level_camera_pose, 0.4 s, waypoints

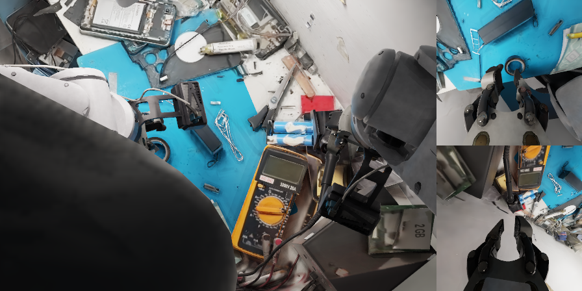R 186 746 127, 0 100 0, -92 0 40, 22. L -112 880 154, 21 98 5, 23 0 -97, 20. Camera 934, 0 99 16, 100 0 0
R546686282500600500408500540022 L472720288521598505523500403020

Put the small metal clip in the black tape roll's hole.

L488717277508600500482502402021
